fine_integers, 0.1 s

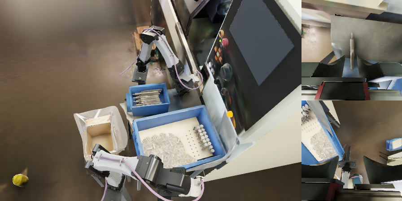R 268 -440 310, 46 0 -89, 3 -100 1, 87. L 296 243 18, 40 22 -89, 45 -89 -2, 42. Camera 216 -602 1223, -8 53 -85, 99 15 0
26806,-43955,31041,30478,541,7408,8700,29567,24305,1814,-28537,-6718,-6915,4231

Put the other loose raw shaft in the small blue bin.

26810,-43952,31051,30476,544,7416,8700,29651,24218,1514,-28538,-6648,-6875,4224
